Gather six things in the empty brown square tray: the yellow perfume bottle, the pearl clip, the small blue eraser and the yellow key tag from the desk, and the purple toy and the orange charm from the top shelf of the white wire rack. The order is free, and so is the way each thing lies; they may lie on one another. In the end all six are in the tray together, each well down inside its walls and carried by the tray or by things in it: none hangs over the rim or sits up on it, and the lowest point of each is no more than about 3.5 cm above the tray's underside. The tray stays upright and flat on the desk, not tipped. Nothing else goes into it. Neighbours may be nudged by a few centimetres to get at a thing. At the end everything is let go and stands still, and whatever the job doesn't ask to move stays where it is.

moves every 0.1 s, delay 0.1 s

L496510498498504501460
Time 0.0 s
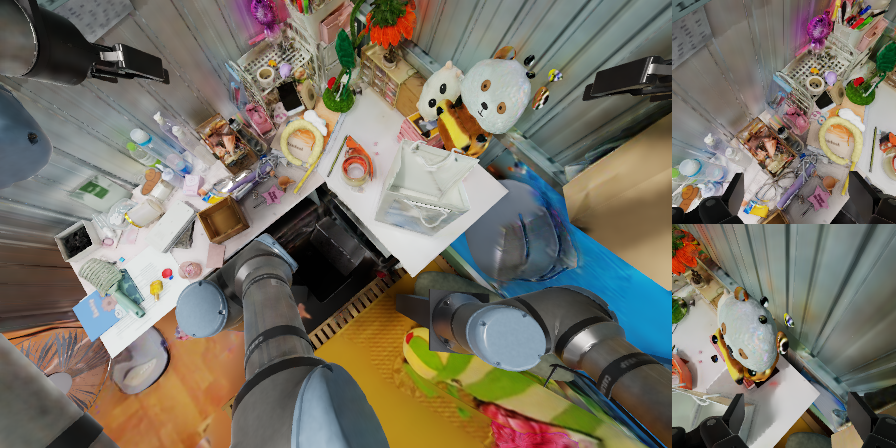C576 R598586318503588548600500492087 L419584334504586550600500491088

L492520496497508502460
L485538492494516503460
L480553489492523503490
L475566486491529503460
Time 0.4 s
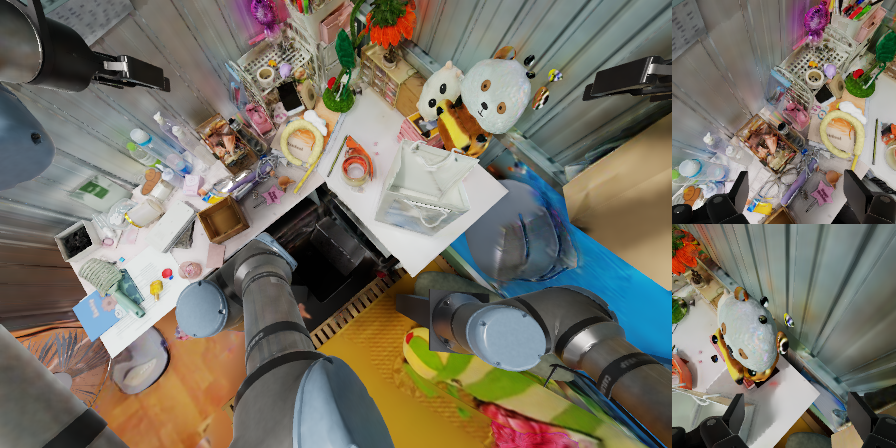C576 R598586318503588548600500492087 L416590332506588547598502483066

L472574484490533503460
L470579483490535502460
L469582483491537501460
L468583482492537500460
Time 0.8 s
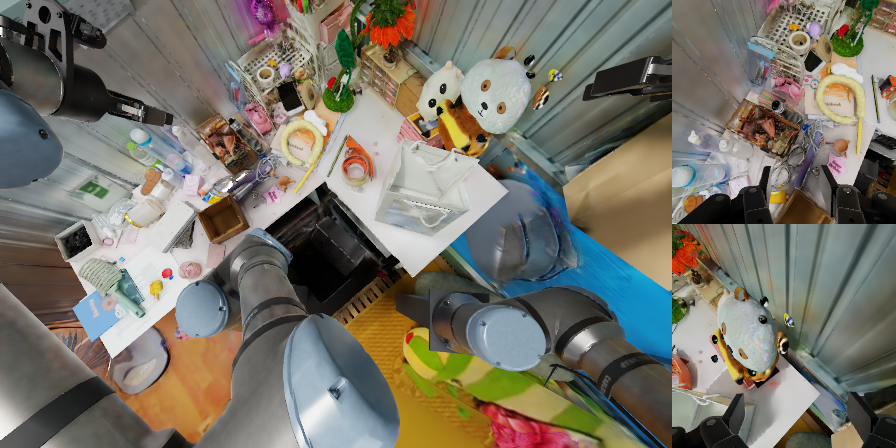C576 R598586318503588548600500492087 L409608329516592536590502456035

L468583482492538499465
L468583481493538497480
L468583481494538496491
L468583481496538495494
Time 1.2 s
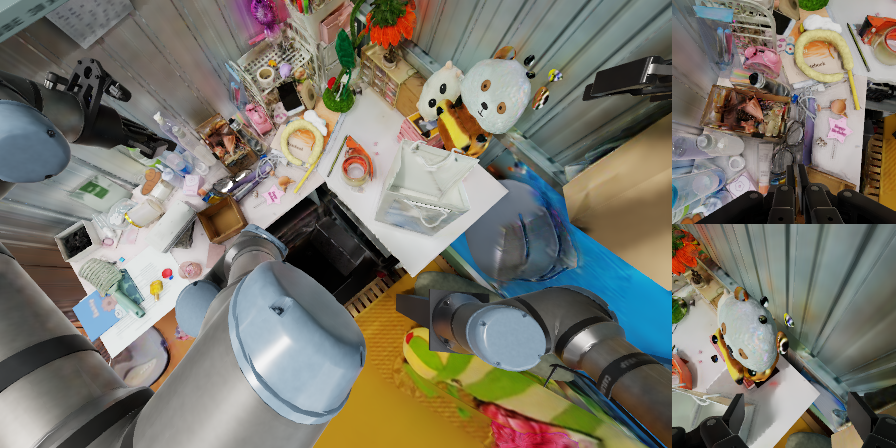C576 R598586318503588548600500492087 L401628324526594523572497430003

L469583481497538494500
L469583482498538493500
L469583482498538492500
L470579483499535491500
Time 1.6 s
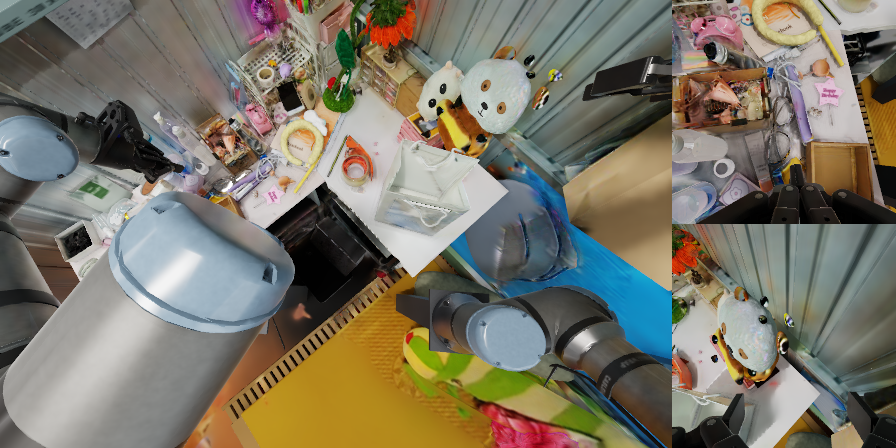C576 R598586318503588548600500492087 L394648320536593511546492412000

L472574483500533490500
L477561486500527491500
L481550489501522493500
L488533492501515495500
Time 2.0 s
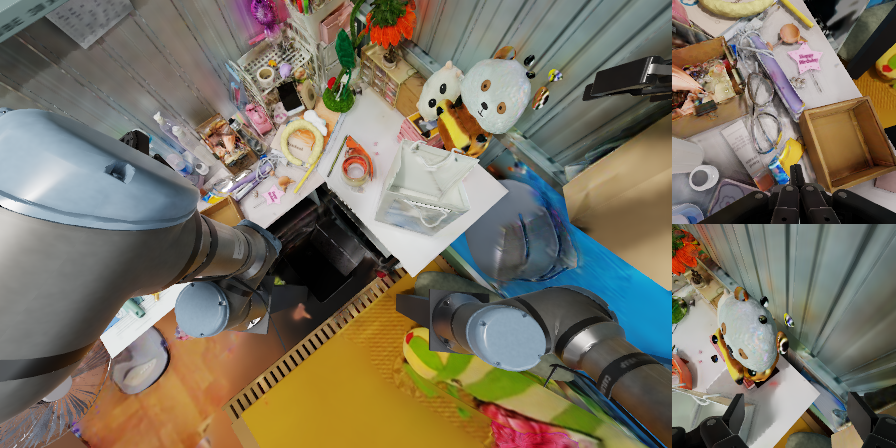C576 R598586318503588548600500492087 L387664316545589500521489403000

L492521495500509497500
L496511497500505498500
L497505499
L498502500
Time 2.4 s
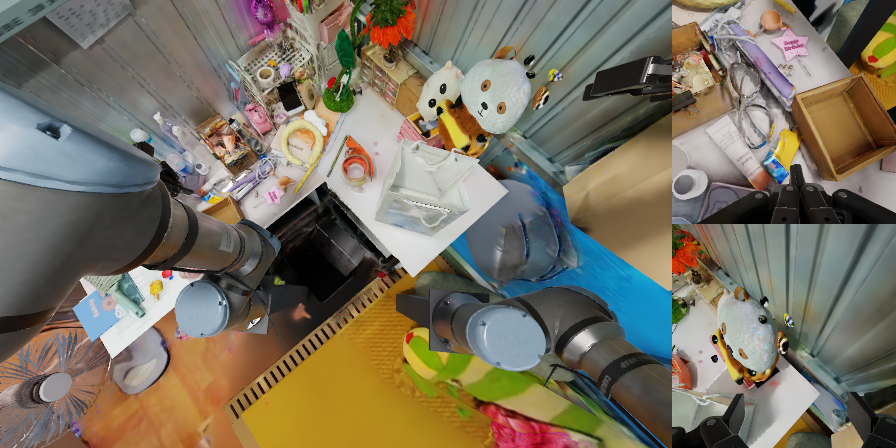C576 R598586318503588548600500492087 L386669315547588496513489401000

L498501501
hold
hold
hold
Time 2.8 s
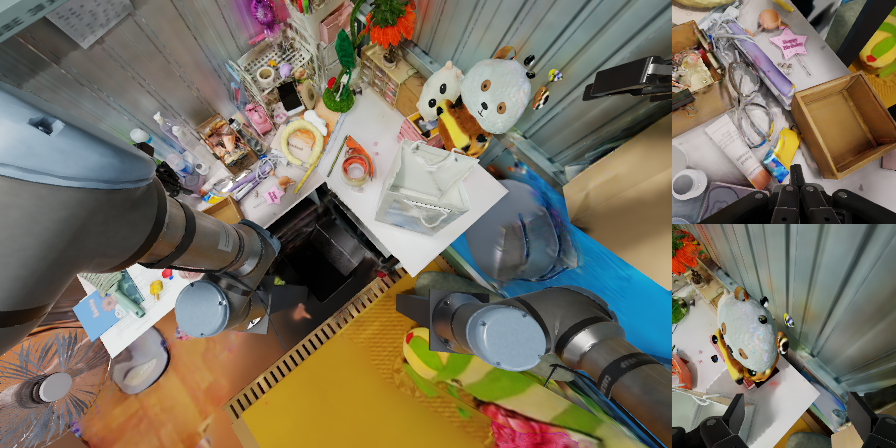C576 R598586318503588548600500492087 L385670315547588496512489401000

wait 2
L509508499
L518516499
L528527498501499500500
L535536498
L532540498
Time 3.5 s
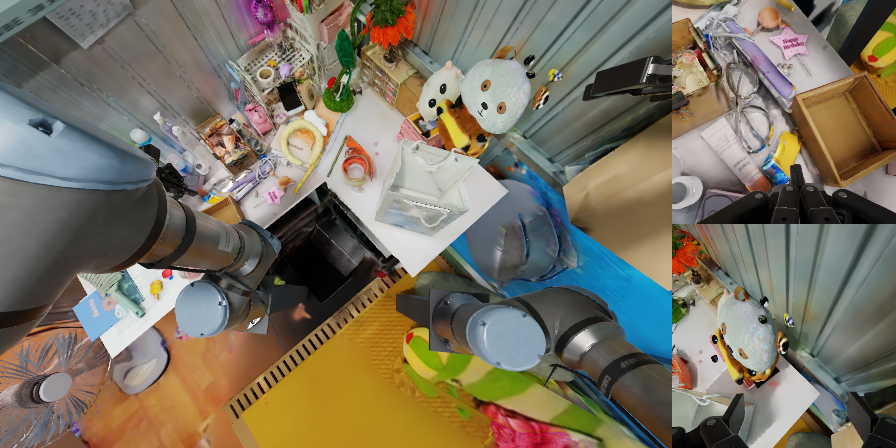C576 R598586318503588548600500492087 L389674315547588497513489401000

L527542497
L519536497
L512528498
L507520499
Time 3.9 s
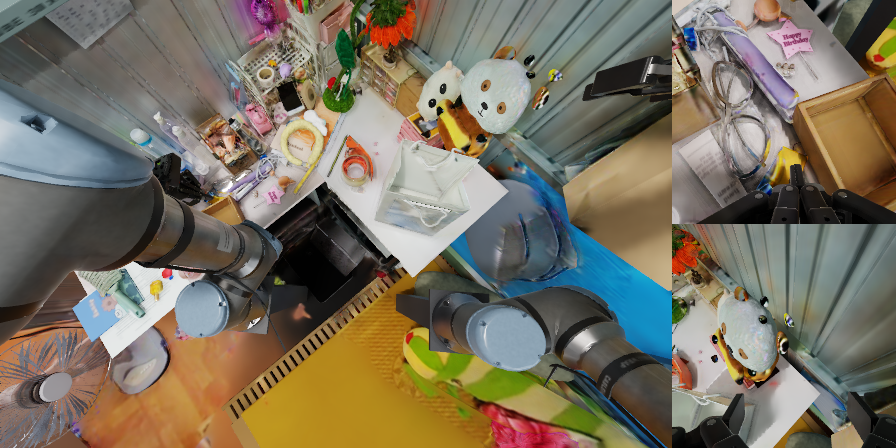C576 R598586318503588548600500492087 L395683315547588497513490401000

L504515499
L503509499
L502506499
L502503499
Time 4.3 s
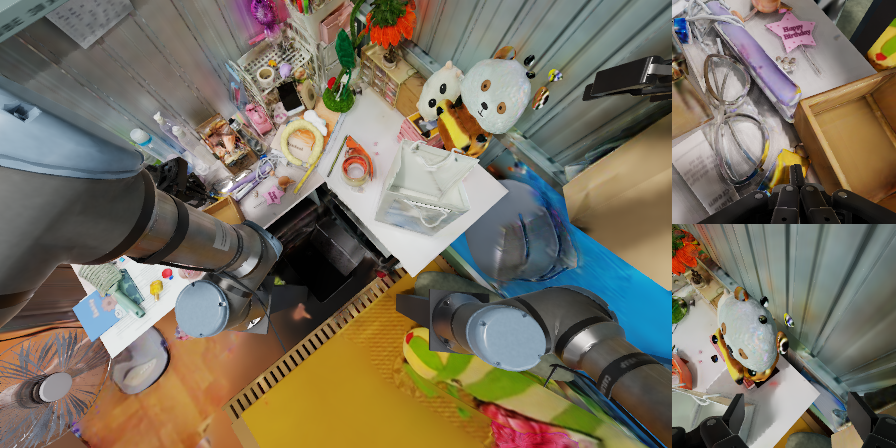C576 R598586318503588548600500492087 L396686315547588497513490401000

L502502500
L502501500
hold
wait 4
L496500498
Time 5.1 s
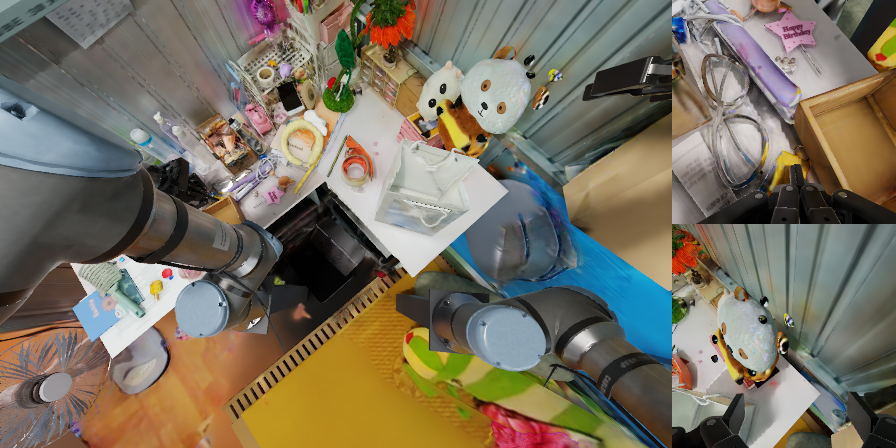C576 R598586318503588548600500492087 L396687315547588497513490401000

L491501495
L487501493
L484500491
L486500493
L490500495
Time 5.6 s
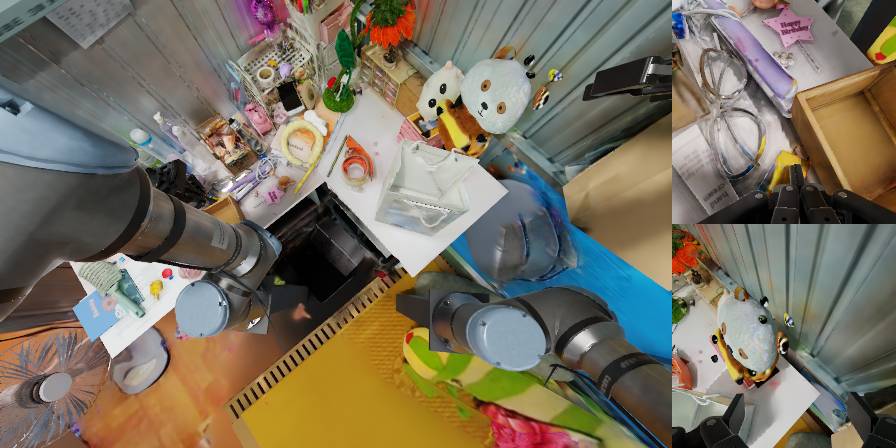C576 R598586318503588548600500492087 L394687313547588497513490401000

L493500497
L496500498
L497500499
L498500499
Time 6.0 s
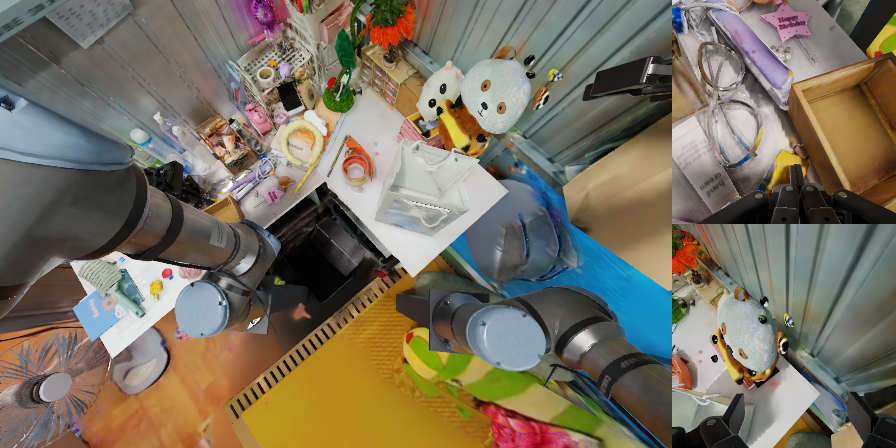C576 R598586318503588548600500492087 L392687312547588497513490401000

L498500499
L498500499
L498500499
L498500499
L498500499
L498500499
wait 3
L498490499
L498480500
L495472503502509506500
L492466507504518511500
L488470510506530517500
L486474513507540522500
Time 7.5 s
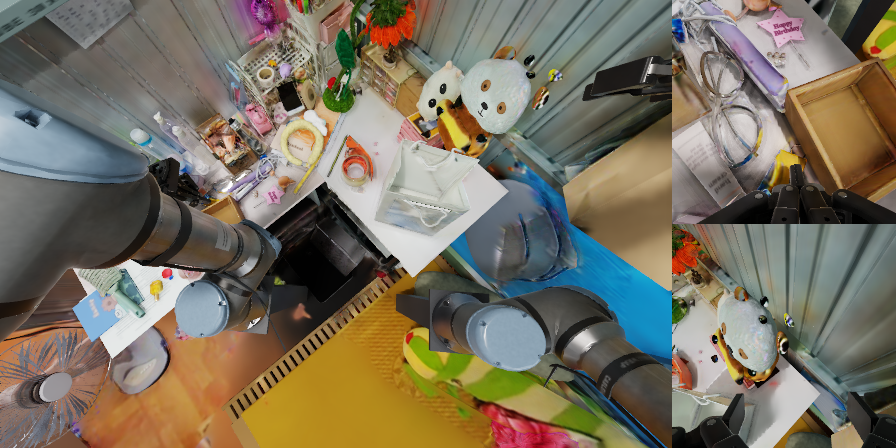C576 R598586318503588548600500492087 L391681313542590495505492400000

L485480513505543522540
L485485513504543522540
L487488511502536518540
L489491509501529514540
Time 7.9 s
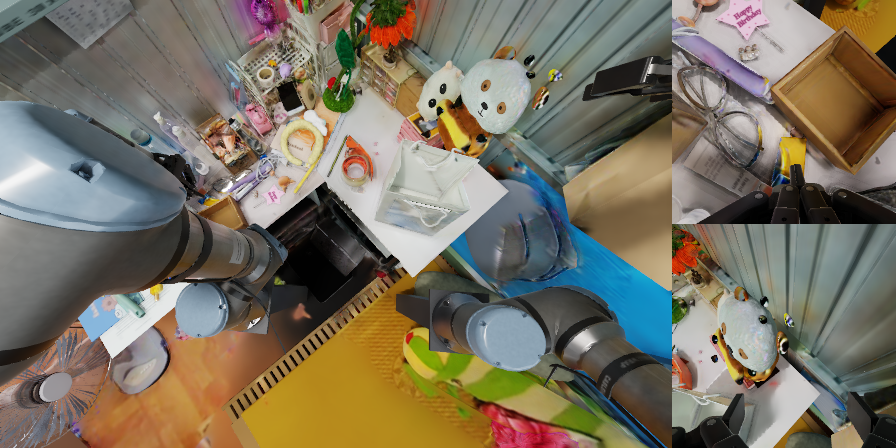C576 R598586318503588548600500492087 L388677316522597487471494404008

L492494507500520509539
L494496505500512506524
L496497503500507503509
L497498502500503502506
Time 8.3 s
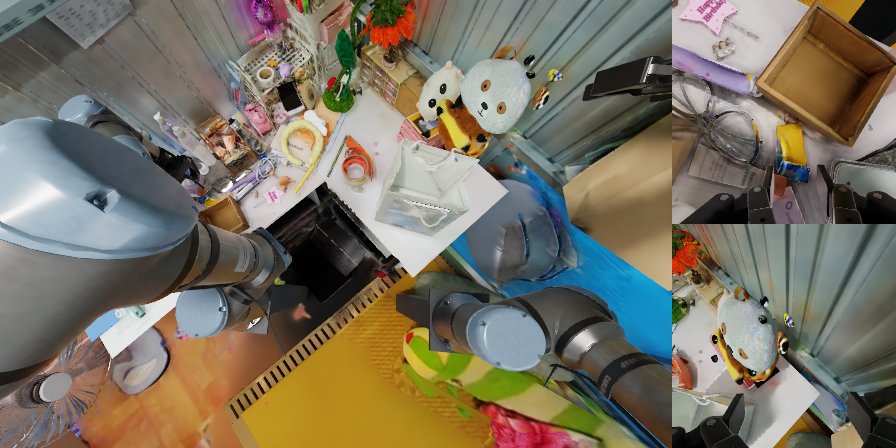C576 R598586318503588548600500492087 L387675317513598485457491410043

L498498501
L499499501
hold
hold
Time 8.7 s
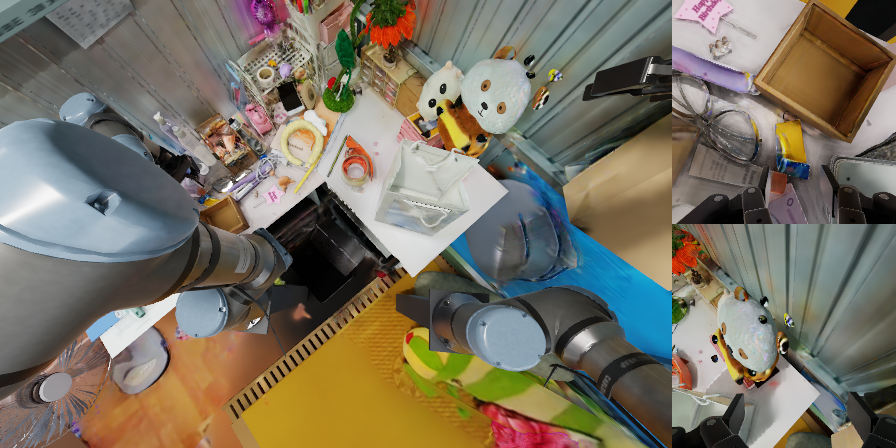C576 R598586318503588548600500492087 L386675318511598484456491411047

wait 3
L501508498502499503500
L503517496504498507500
L504528494504497508500
L505537493504497508500
L504537494502498505500
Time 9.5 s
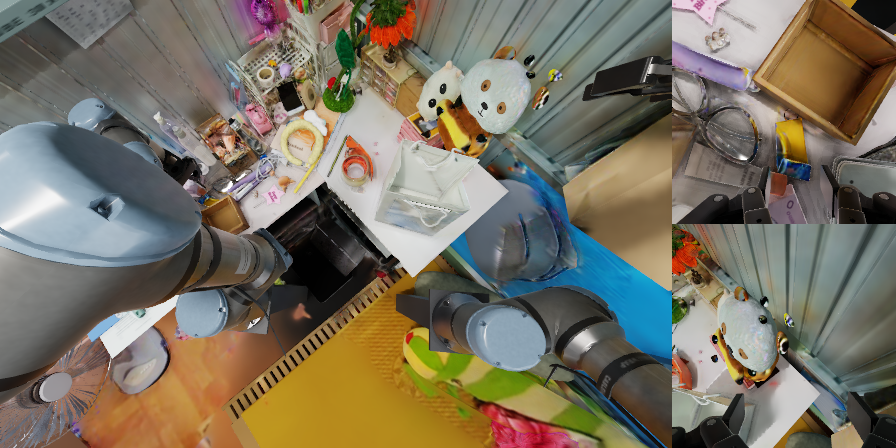C576 R598586318503588548600500492087 L387679317506599487458491410047

L504535494501499503500
L503529495
L503523496
L502516497
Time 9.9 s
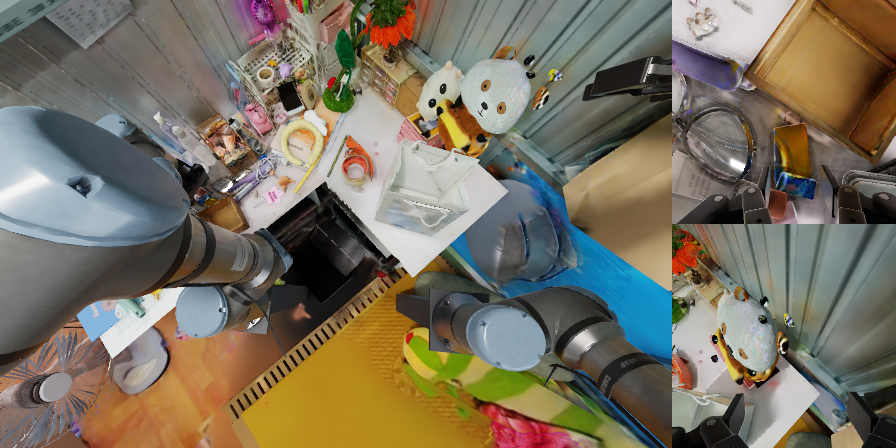C576 R598586318503588548600500492087 L387687316504599489459491409047

L502510498
L501506498500500500460
L501504498500500500460
L501502498500500500460
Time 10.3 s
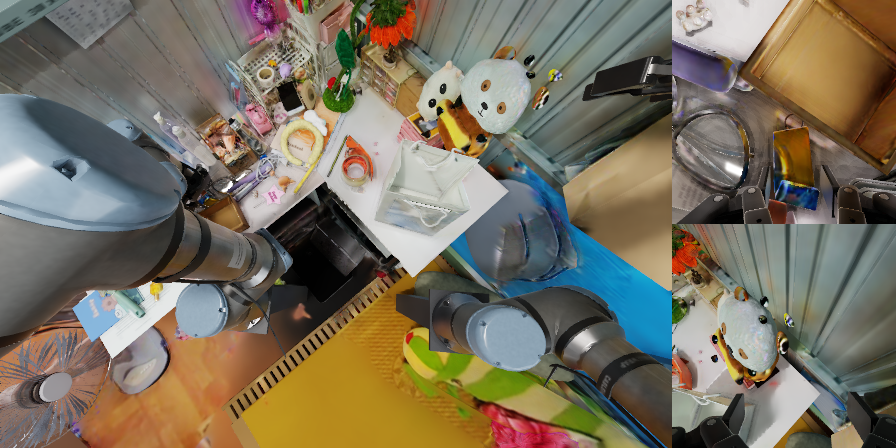C576 R598586318503588548600500492087 L387689316504599489459491409047

L501502499
L501501499500500499461
L501501499500500499463
L501501499500500499463
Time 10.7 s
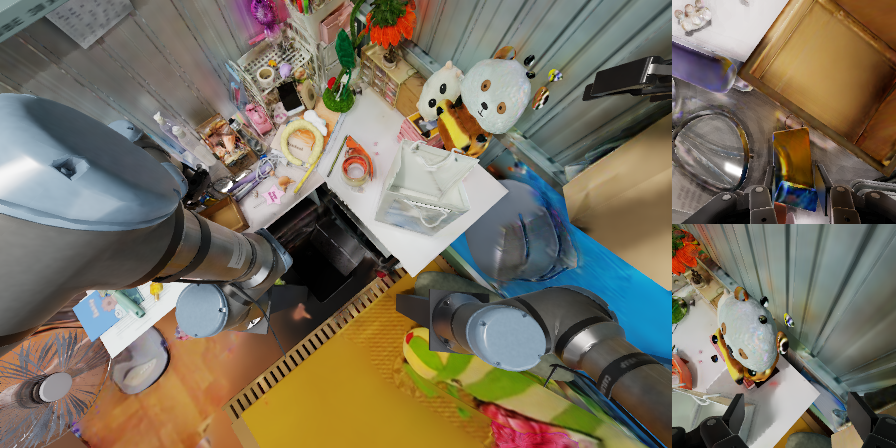C576 R598586318503588548600500492087 L387689316504599489459491409038

L501501499499500499463
hold
hold
hold
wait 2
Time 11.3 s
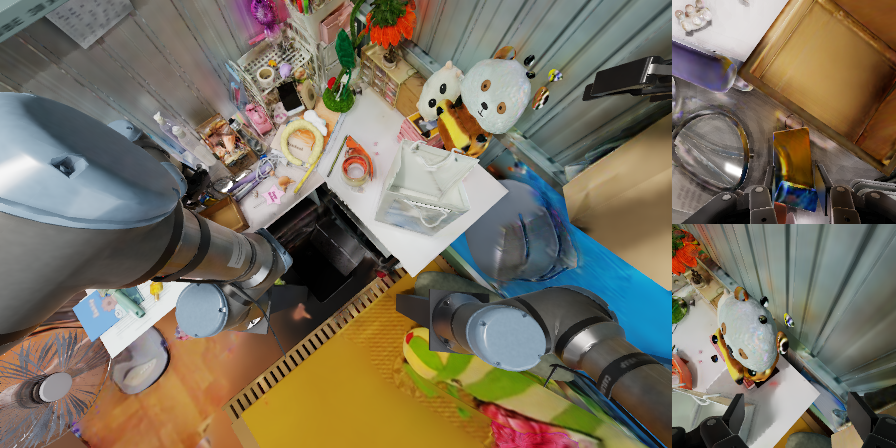C576 R598586318503588548600500492087 L387689316504599489459491409038

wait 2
L496500504
L491499510
L492489509
L495478506
L496465506
L497455507
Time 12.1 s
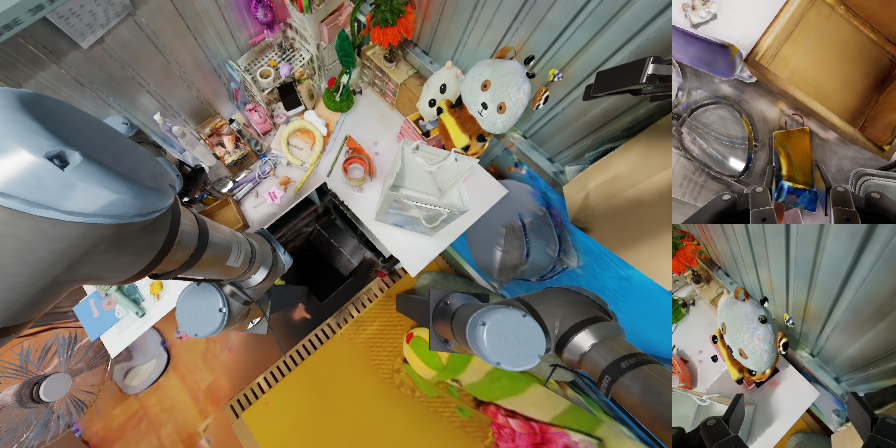C576 R598586318503588548600500492087 L386687318505599488459491409038

L503449500499509501490
L510446492499516502490
L522456474500529505490
L532468458500538508490
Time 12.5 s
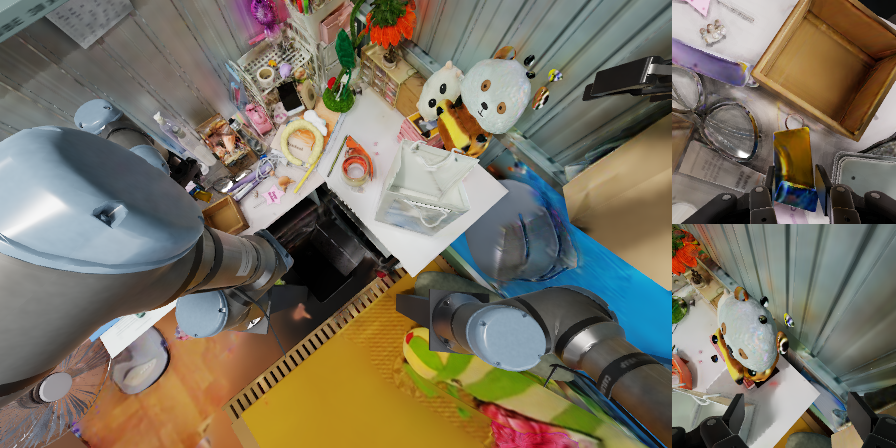C576 R598586318503588548600500492087 L387675317502599487452490413038

L538481449500543510490
L540492444500544511490
L534498451499537510490
L528501460499530508490
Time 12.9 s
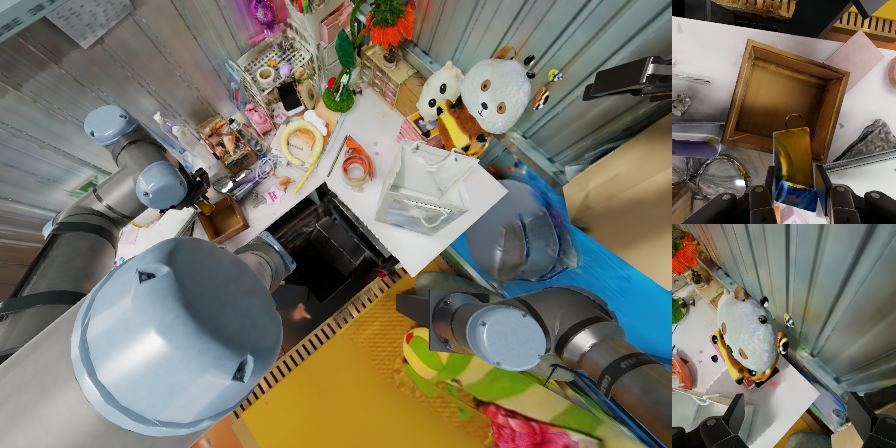C576 R598586318503588548600500492087 L396670305490599489426485435038

L518502473499520505490
L511501484499513503490
L506501491500507502490
L503500496500504501490
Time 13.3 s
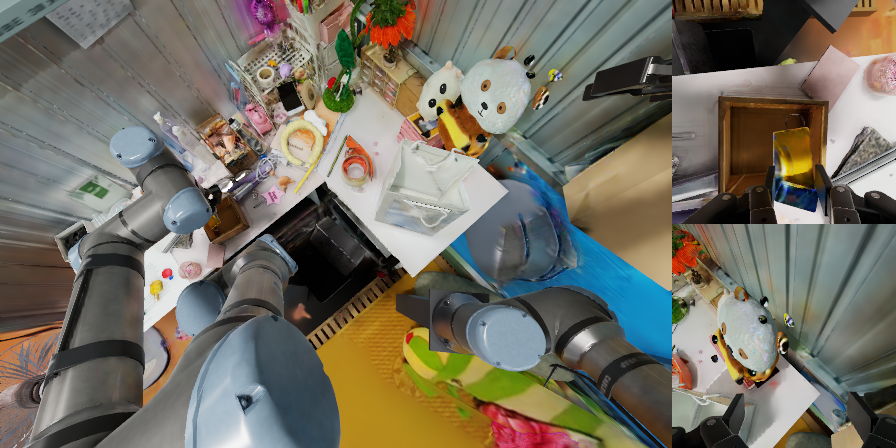C576 R598586318503588548600500492087 L400671299484598490417481448038

L502500498
hold
hold
hold
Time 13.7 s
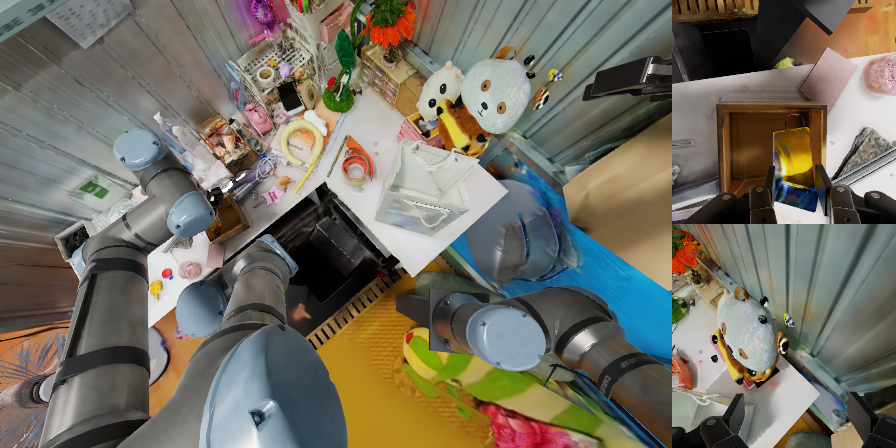C576 R598586318503588548600500492087 L401671298483598490416481449038

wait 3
L499510502
L498519504500501500490
L498529504
L499536503
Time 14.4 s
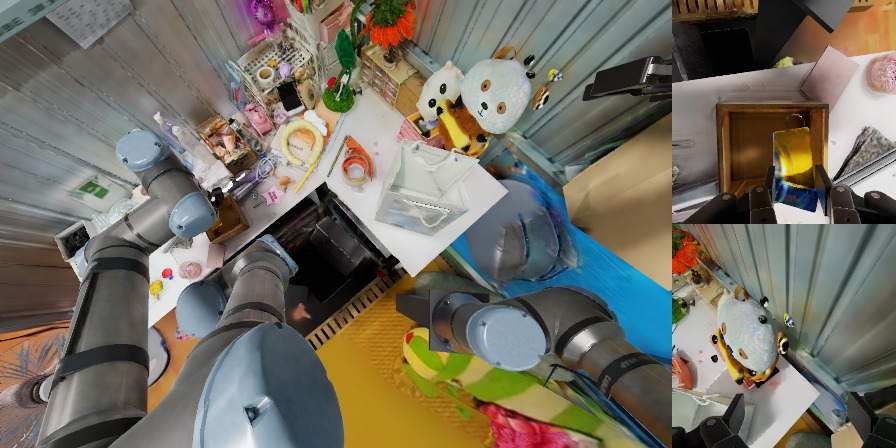C576 R598586318503588548600500492087 L400673299483598491416481450038

L500536501
L500535500
L500530500
L500525500
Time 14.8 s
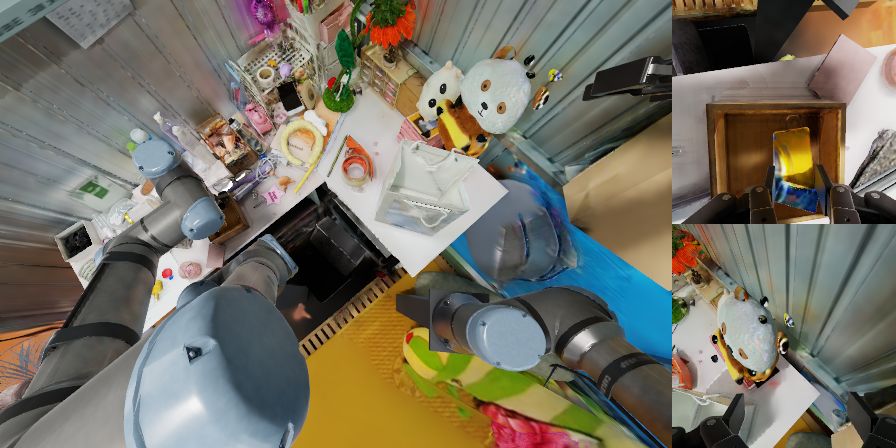C576 R598586318503588548600500492087 L400682299483598491415481450038

L500517500500500500514
L500511500500500500506
L500506500500500500506
L500503500500500500506
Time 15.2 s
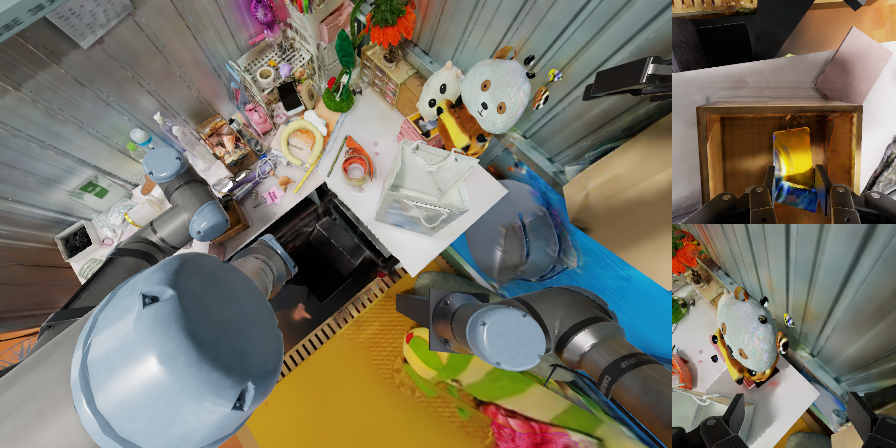C576 R598586318503588548600500492087 L400686299483598491415481450038

L500502500499500500506
L500501500499500500495
hold
hold
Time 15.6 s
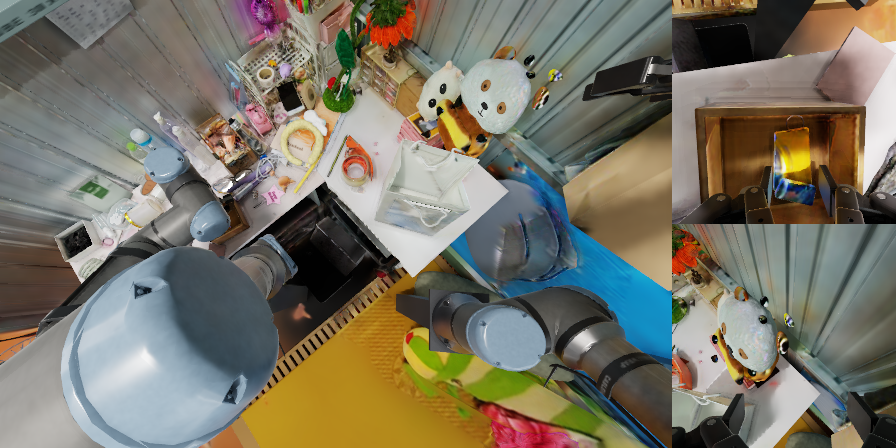C576 R598586318503588548600500492087 L400686299483598490415480450044

hold
hold
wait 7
L502485500
L504470501
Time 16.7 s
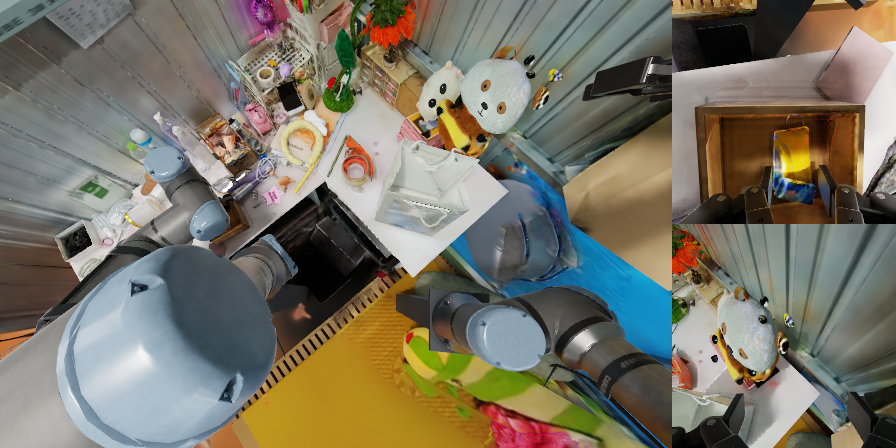C576 R598586318503588548600500492087 L400686299483598490415480450043

L492458496501499499482
L479451491502497498482
L453458480503492496482
L431466471504488495490
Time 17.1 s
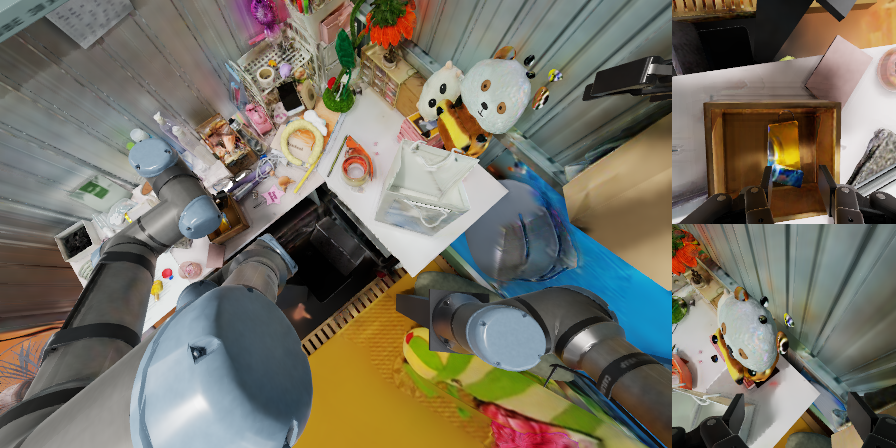C576 R598586318503588548600500492087 L397676298484598490416482449037

L414478464505485494489
L403487459505483493500
L398493455505482493500
L395497453504482493500
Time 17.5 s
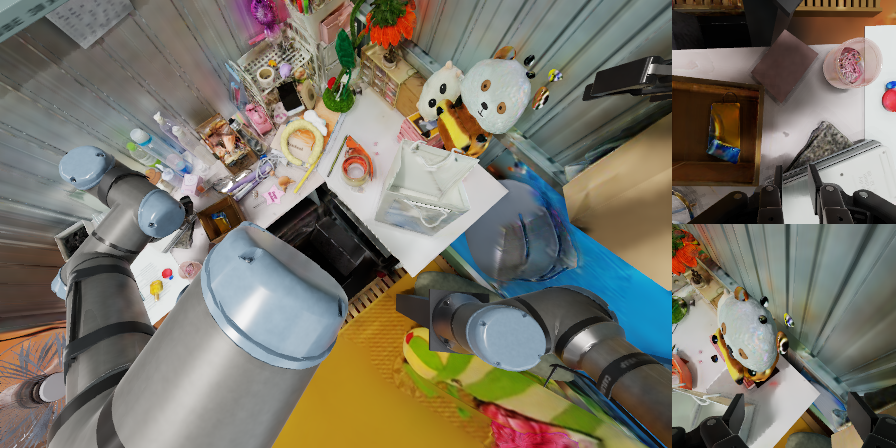C576 R598586318503588548600500492087 L377671290491599493422488438025

L393500453504481493500
L392501452503481493500
L396502454503482493500
L400502456503483493500
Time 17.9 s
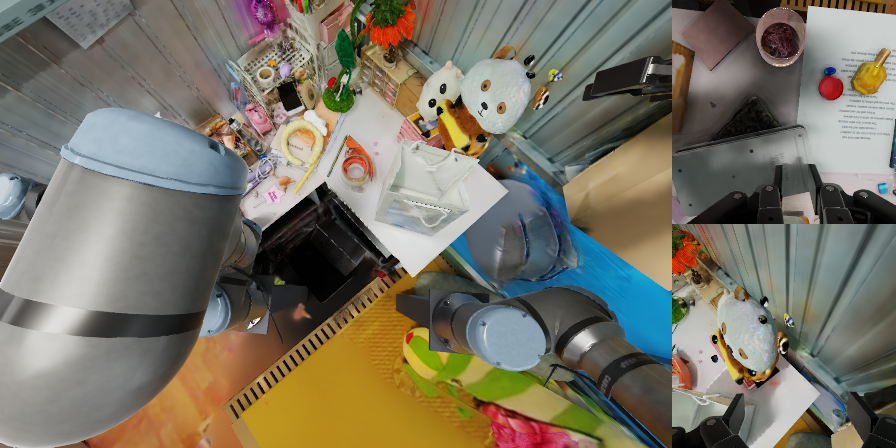C576 R598586318503588548600500492087 L351670279498600495433495426025

L417502463502486494500
L432502470502488495500
L455502479501492496500
L473502487501495498500
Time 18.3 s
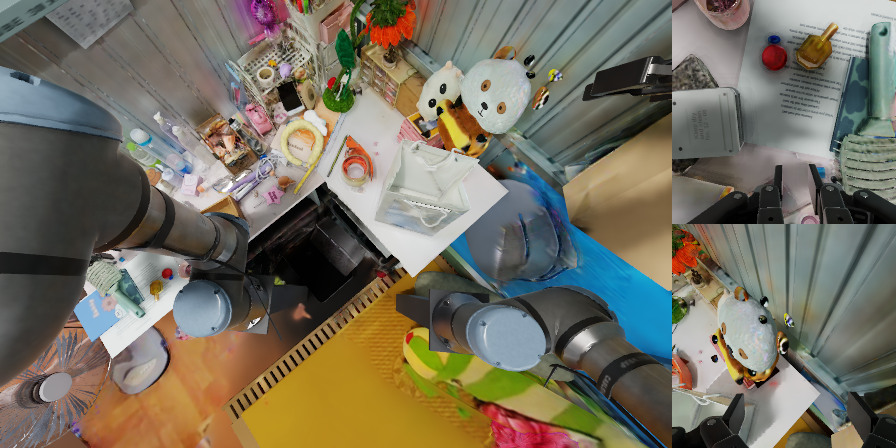C576 R598586318503588548600500492087 L332671270503600497441499419025

L485502493500497499500
L493501497
L497501499
L498501499
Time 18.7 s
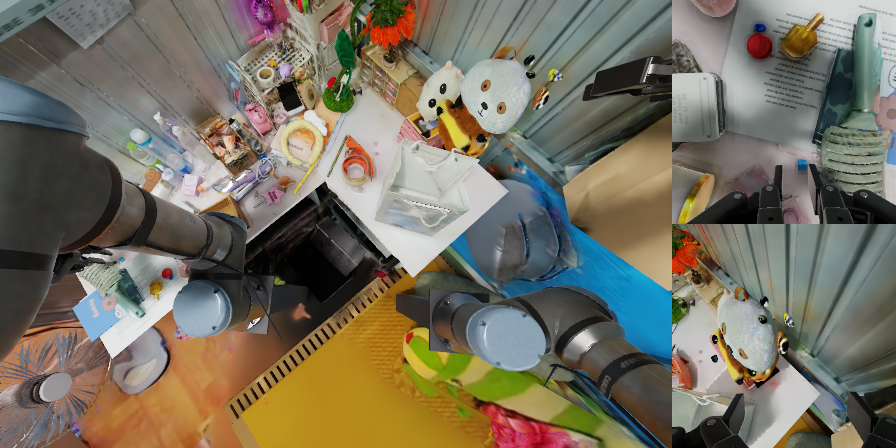C576 R598586318503588548600500492087 L328671269504600497443500418025

hold
hold
hold
hold
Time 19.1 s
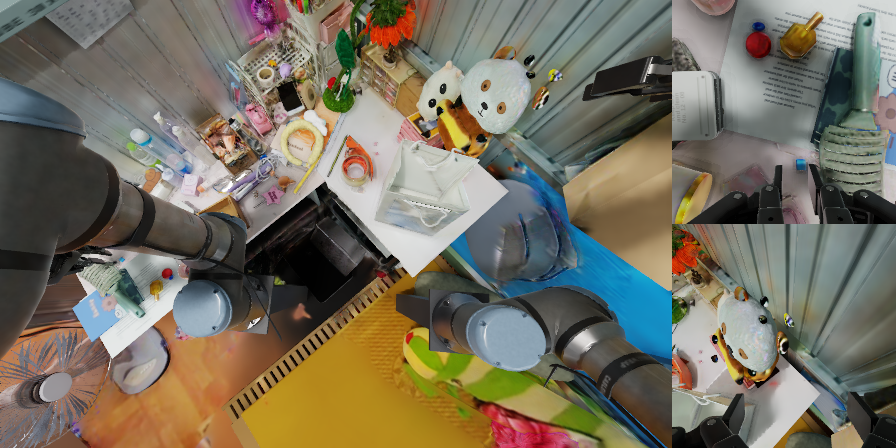C576 R598586318503588548600500492087 L328671269504600497444500417025

hold
L500501501501508500506
L499503501501516500506
L498506502501529500506
L497509503502539500506
L496510503502547500500
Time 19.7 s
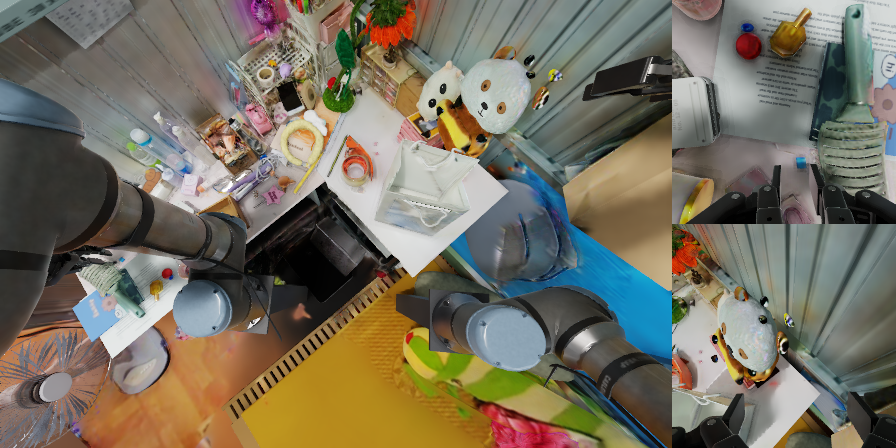C576 R598586318503588548600500492087 L327672269503600497431500427032

L495511504502551500500
L495512504502554500500
L495513504501555500500
L495513504501556500500
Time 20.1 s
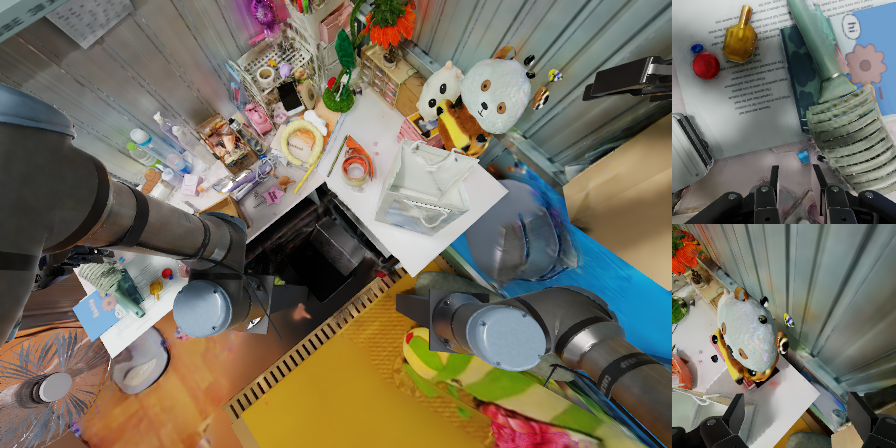C576 R598586318503588548600500492087 L326674269502600498407501463032

L495514504501556500500
L495515503501556500500
L495516503501555501500
L494519503500555501500
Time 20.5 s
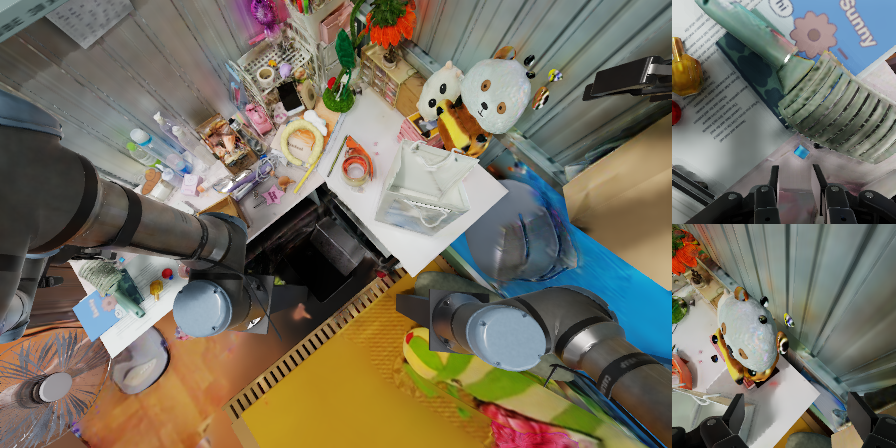C576 R598586318503588548600500492087 L324678270500600498400501509031

L494521502500555501500
L495526501500547501500
L495530500500539500500
L497529500500526500500
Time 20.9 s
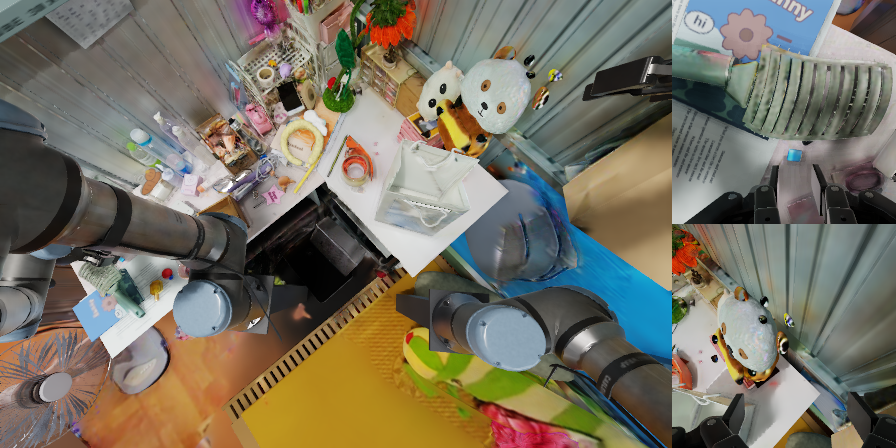C576 R598586318503588548600500492087 L323683270498600498413500549031

L498526500500516500500
L500521500500508500500
L501516500500504500500
L501510500
